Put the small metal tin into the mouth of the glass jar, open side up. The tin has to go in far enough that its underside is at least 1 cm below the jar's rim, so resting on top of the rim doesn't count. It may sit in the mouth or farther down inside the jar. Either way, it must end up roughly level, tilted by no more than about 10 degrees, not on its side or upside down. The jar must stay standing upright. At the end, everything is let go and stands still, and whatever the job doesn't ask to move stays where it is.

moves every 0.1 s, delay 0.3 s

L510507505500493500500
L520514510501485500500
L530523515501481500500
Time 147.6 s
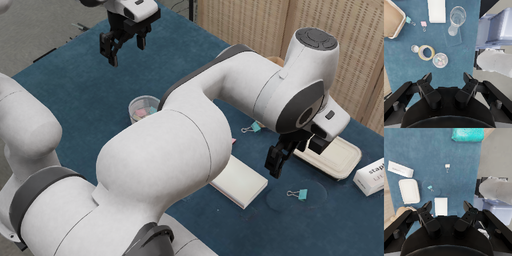C551 R549721405500600498433498425085e469636319 L459725489497600496432495427085e379636406

L538531517499480501500
L541535518497481502500
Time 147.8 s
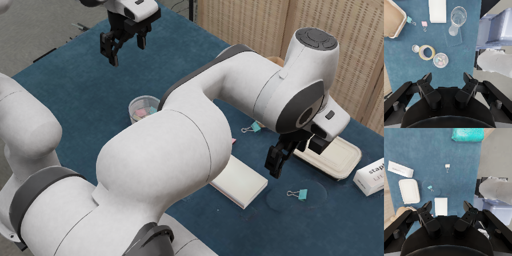C551 R549721405500600498433498425085e469636319 L460725490498600497434496425085e380636407

L542537519497481502500
L543536521497481501500
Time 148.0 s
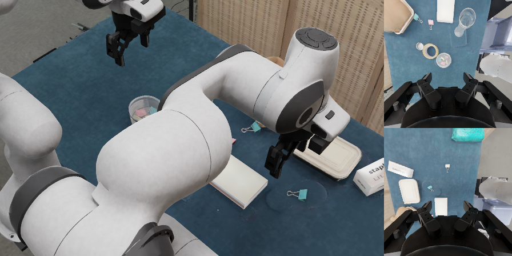C551 R549721405500600498433498425085e469636319 L463726492500600499441499420085e382635408

L543535521497481501500
L542535520497481501500
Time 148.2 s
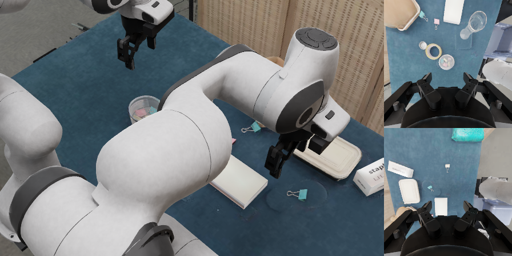C551 R549721405500600498433498425085e469636319 L468731494500600500448500415085e387632413

L542536520497481501500
L542536519497481500500
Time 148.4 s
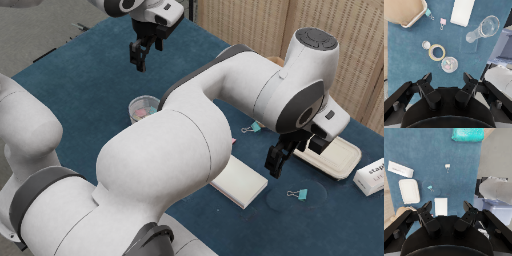C551 R549721405500600498433498425085e469636319 L474735497499600500455500410085e394630418

L541538519497481500500
L540539519498481500500
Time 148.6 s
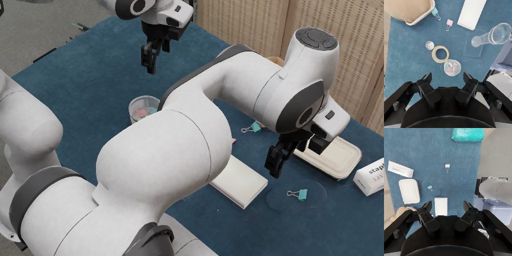C551 R549721405500600498433498425085e469636319 L479740500499600500463500407085e400629424

L539540519498481500500
L537542519498482501500
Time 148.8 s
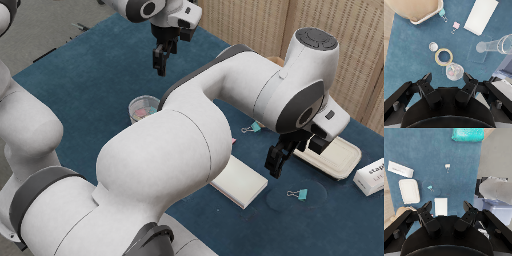C551 R549721405500600498433498425085e469636319 L484744502500600500472500404085e405629430

L535543519499482501500
L534544520500483502500
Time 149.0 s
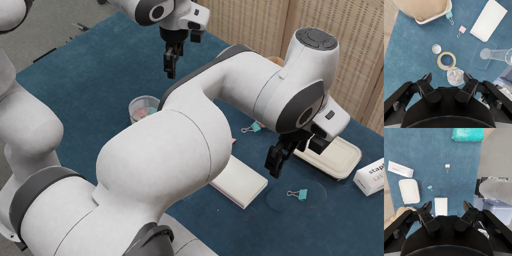C551 R549721405500600498433498425085e469636319 L489749504500600499481500402085e411629435

L532546519500483502500
L531548518500483502500
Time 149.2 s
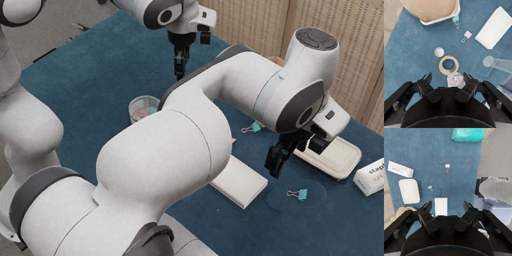C551 R549721405500600498433498425085e469636319 L494754506501600499490499401085e416630441

L529547516500483502500
L523537511500488502500
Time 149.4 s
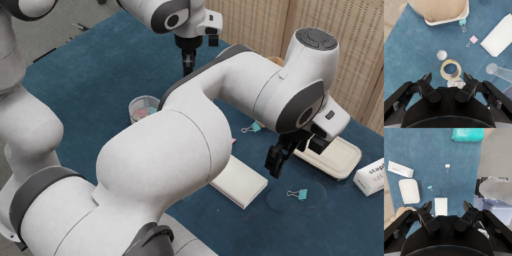C551 R549721405500600498433498425085e469636319 L499759509501600499498499400085e421632447

L518534509500489502500
L514530508501491501500
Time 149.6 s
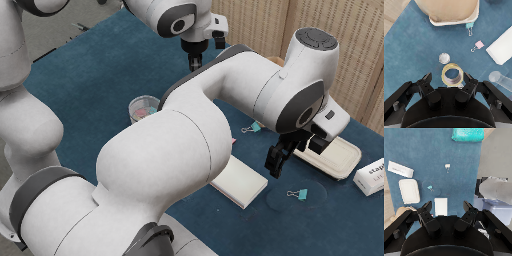C551 R549721405500600498433498425085e469636319 L502765511501600499507499400085e426635452

L511528509502491501500
L508526508502492502500
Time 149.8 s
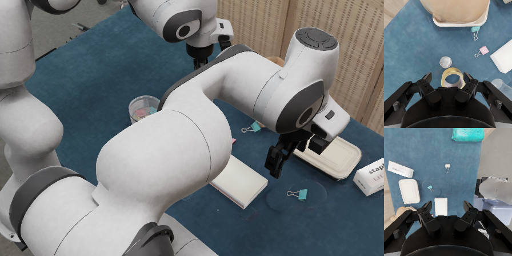C551 R549721405500600498433498425085e469636319 L506770512501600498513498401085e430637456

L507524507501493502500
L507521506501494502500
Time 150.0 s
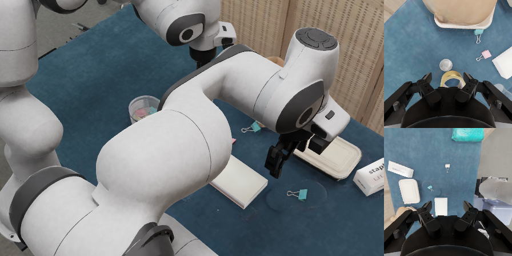C551 R549721405500600498433498425085e469636319 L507773512501600498517498401085e431639458

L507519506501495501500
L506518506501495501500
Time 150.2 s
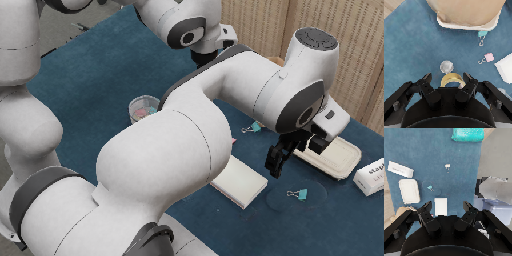C551 R549721405500600498433498425085e469636319 L508776513501600499521499402085e433640460

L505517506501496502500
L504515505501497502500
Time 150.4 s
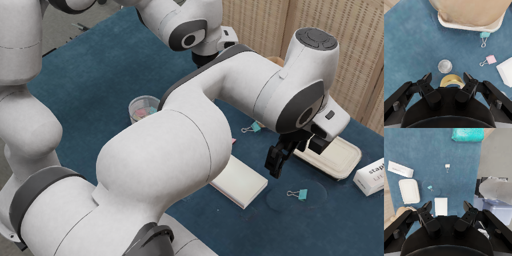C551 R549721405500600498433498425085e469636319 L509778513501600499524498403085e435641461

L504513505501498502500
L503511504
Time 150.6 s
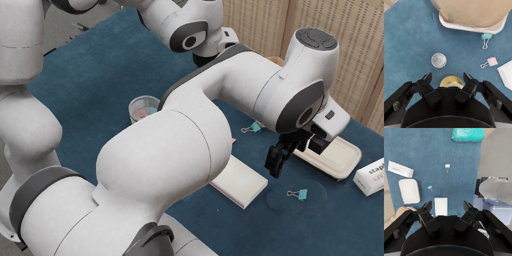C551 R549721405500600498433498425085e469636319 L509780514501600499526498403085e436642462

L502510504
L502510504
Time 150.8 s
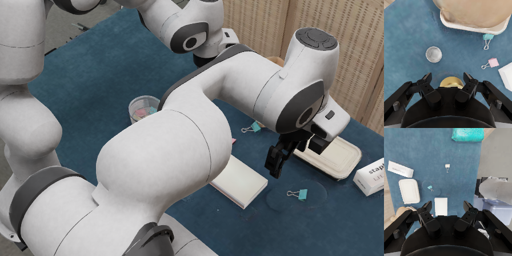C551 R549721405500600498433498425085e469636319 L510781514501600498527498404085e437643463

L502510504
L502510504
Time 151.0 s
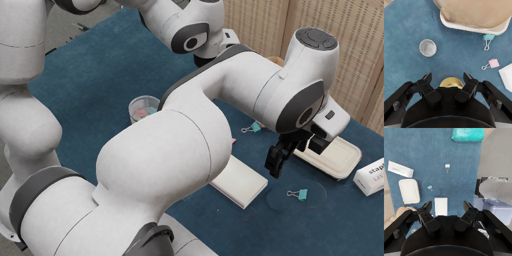C551 R549721405500600498433498425085e469636319 L510781514501600498527498404085e437643463

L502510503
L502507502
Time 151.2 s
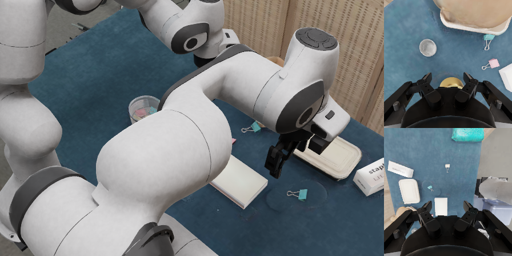C551 R549721405500600498433498425085e469636319 L510781514501600498527498404085e437643463

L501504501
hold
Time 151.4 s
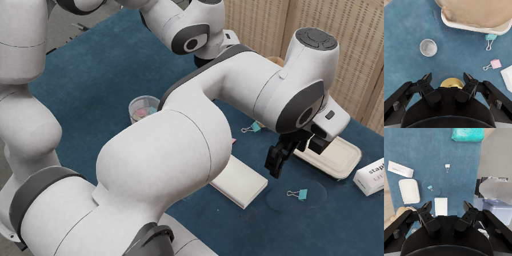C551 R549721405500600498433498425085e469636319 L510783515500600499528499404085e438644464

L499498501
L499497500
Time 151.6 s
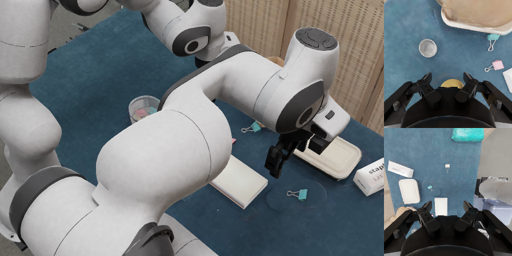C551 R549721405500600498433498425085e469636319 L510784515500600499528499404085e439645464

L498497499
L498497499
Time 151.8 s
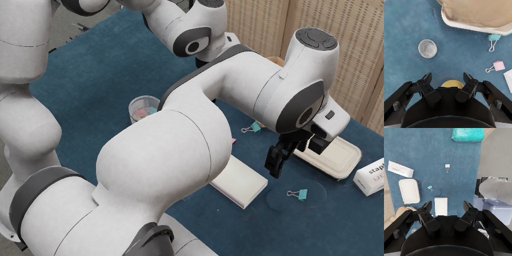C551 R549721405500600498433498425085e469636319 L511785515500600499528499404085e439645465

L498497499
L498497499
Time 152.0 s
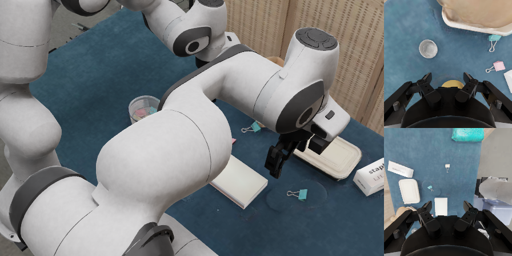C551 R549721405500600498433498425085e469636319 L511785515500600499528500404085e439645465

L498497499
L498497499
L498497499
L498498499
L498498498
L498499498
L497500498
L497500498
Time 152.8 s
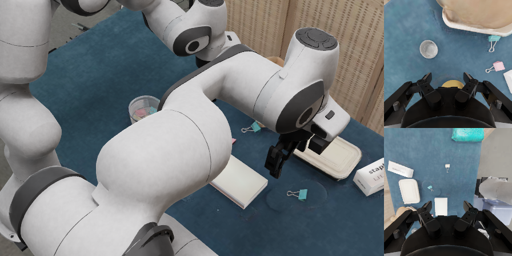C551 R549721405500600498433498425085e469636319 L511784516500600500528500404085e439645465

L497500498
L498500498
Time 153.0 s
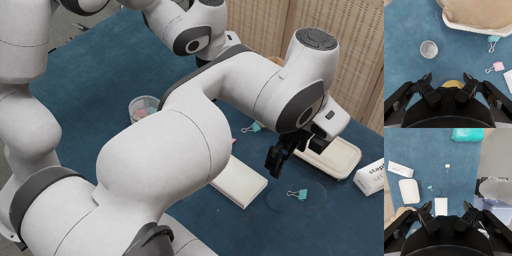C551 R549721405500600498433498425085e469636319 L511784516500600500528500404085e439645465

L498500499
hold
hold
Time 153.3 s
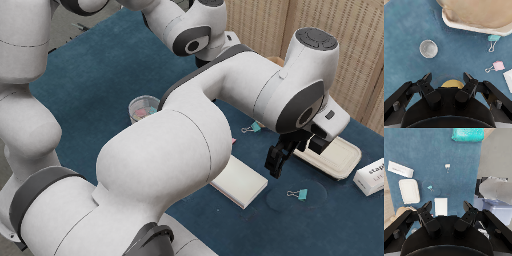C551 R549721405500600498433498425085e469636319 L511784515500600500528500404085e439645465

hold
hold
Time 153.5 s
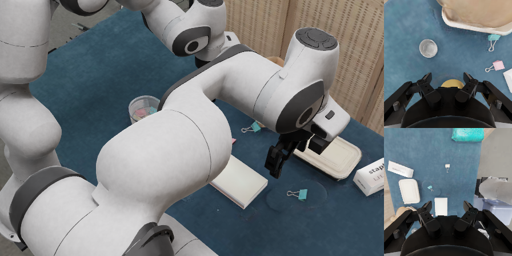C551 R549721405500600498433498425085e469636319 L510784515500600500528500404085e439645464

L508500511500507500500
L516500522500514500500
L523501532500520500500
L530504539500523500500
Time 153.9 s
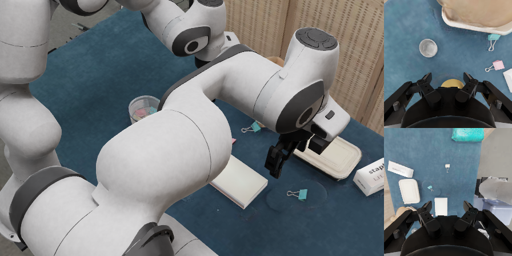C551 R549721405500600498433498425085e469636319 L510784515500600500528500404085e439645464

L532510539499525500500
L532516534498524500500
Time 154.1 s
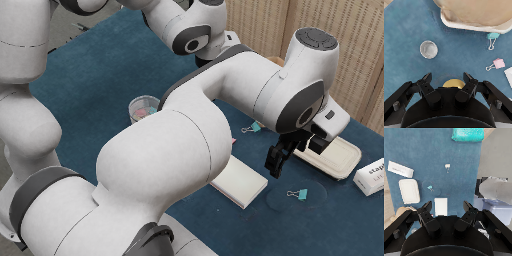C551 R549721405500600498433498425085e469636319 L511783517499600500522500402085e439645465

L528518525498518500500
L525518521498518499495
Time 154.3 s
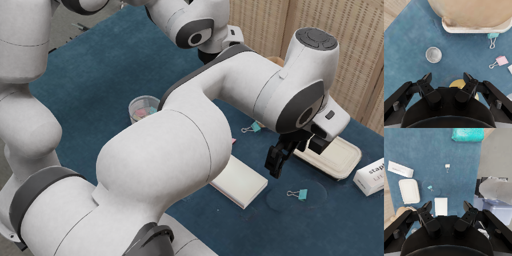C551 R549721405500600498433498425085e469636319 L512781520499600501514501401085e439645465

L523516518498519499495
L520514515498517499495
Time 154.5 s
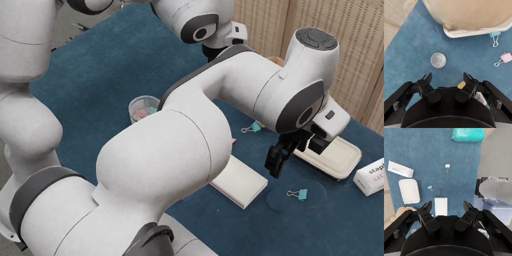C551 R549721405500600498433498425085e469636319 L516781526499600502500502400085e441648469

L517513513498518500500
L516514512498521500500
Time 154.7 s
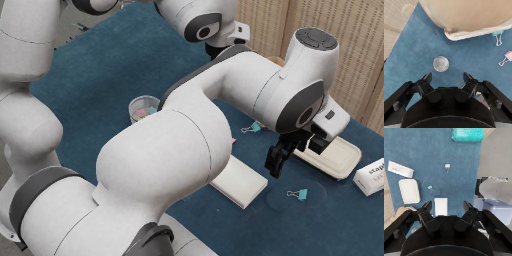C551 R549721405500600498433498425085e469636319 L518783529499600502492501400083e442651471

L514516509498516500500
L513517507498511499500
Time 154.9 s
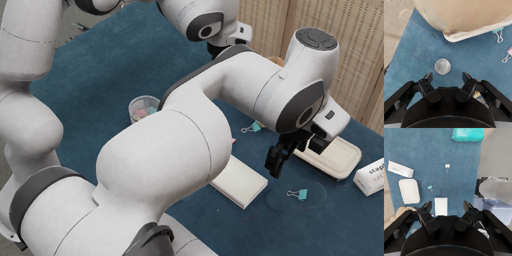C551 R549721405500600498433498425085e469636319 L519784530499600501484501401080e443652473

L512516505498506499500
L511514504498504499500
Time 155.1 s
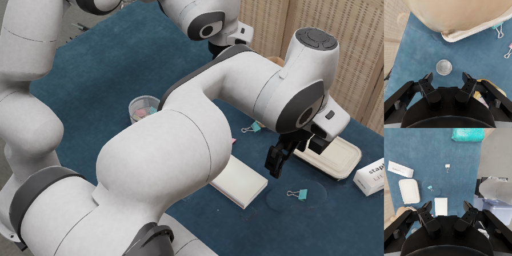C551 R549721405500600498433498425085e469636319 L520784531499600501475501403080e443653474

L512511504499503499495
L512510505499502499495
